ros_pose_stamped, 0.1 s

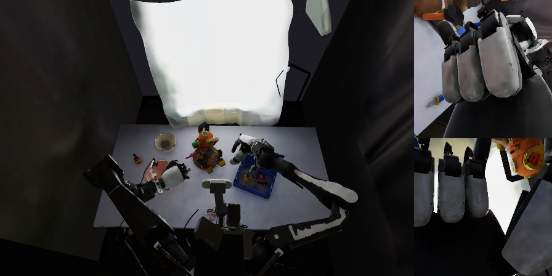R 408 -80 191, -8 84 -53, -94 11 32, 60, tips 31 117 77, 34 31 83, 22 77 10, 38 76 -3, 52 74 -17. L 361 193 128, 44 -20 -88, 23 -92 32, 61, tips 30 -112 77, 31 -25 80, 21 -71 12, 36 -70 -1, 51 -70 -13. Camera -127 9 1200, 53 3 -85, 4 -100 -2
right_pose: {position: {x: 0.4076, y: -0.0798, z: 0.1914}, orientation: {x: -0.524, y: 0.702, z: 0.413, w: 0.250}}
right_gripper: {position: 0.0605}
right_thumb: {thumb_x: 0.0311, thumb_y: 0.1170, thumb_z: 0.0767}
right_index: {index_x: 0.0343, index_y: 0.0313, index_z: 0.0827}
right_middle: {middle_x: 0.0223, middle_y: 0.0773, middle_z: 0.0097}
right_ring: {ring_x: 0.0383, ring_y: 0.0757, ring_z: -0.0030}
right_little: {little_x: 0.0518, little_y: 0.0741, little_z: -0.0174}
left_pose: {position: {x: 0.3613, y: 0.1931, z: 0.1283}, orientation: {x: 0.957, y: 0.151, z: 0.206, w: 0.136}}
left_gripper: {position: 0.0609}
left_thumb: {thumb_x: 0.0301, thumb_y: -0.1116, thumb_z: 0.0768}
left_index: {index_x: 0.0314, index_y: -0.0250, index_z: 0.0799}
left_middle: {middle_x: 0.0213, middle_y: -0.0709, middle_z: 0.0117}
left_ring: {ring_x: 0.0356, ring_y: -0.0699, ring_z: -0.0006}
left_little: {little_x: 0.0511, little_y: -0.0696, little_z: -0.0126}

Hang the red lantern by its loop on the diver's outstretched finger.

right_gripper: {position: 0.0661}
right_thumb: {thumb_x: 0.0311, thumb_y: 0.1169, thumb_z: 0.0767}
right_index: {index_x: 0.0343, index_y: 0.0317, index_z: 0.0827}
left_pose: {position: {x: 0.3696, y: 0.2171, z: 0.1304}, orientation: {x: 0.953, y: 0.189, z: 0.185, w: 0.144}}
left_gripper: {position: 0.0597}
left_thumb: {thumb_x: 0.0301, thumb_y: -0.1115, thumb_z: 0.0768}
left_index: {index_x: 0.0314, index_y: -0.0251, index_z: 0.0799}
